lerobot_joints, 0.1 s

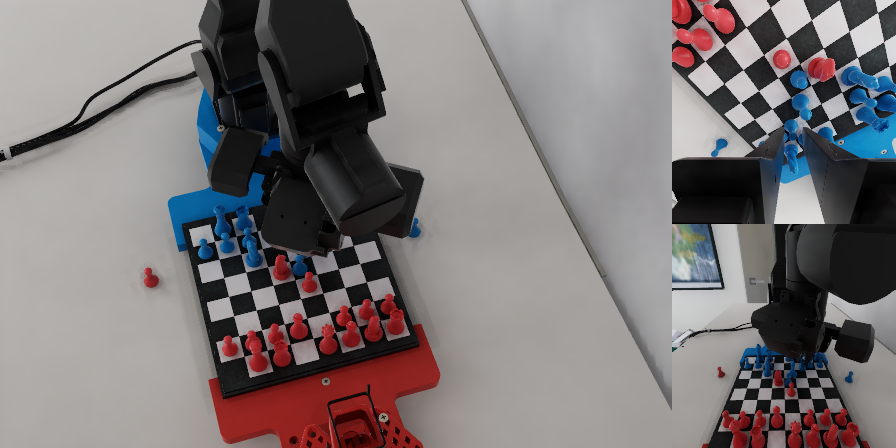R joints 9 75 32 -52 -2 43, 147 31 47, -9 3 -100, -56 -83 3, 16. Camera 617 -102 766, -53 17 -83, 31 95 0
{"j1.pos": 8.9, "j2.pos": 74.6, "j3.pos": 32.0, "j4.pos": -52.4, "j5.pos": -2.2, "j6.pos": 42.7, "grip.pos": 19}

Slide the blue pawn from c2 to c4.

{"j1.pos": 8.8, "j2.pos": 75.1, "j3.pos": 31.6, "j4.pos": -51.4, "j5.pos": -2.3, "j6.pos": 42.4, "grip.pos": 19}
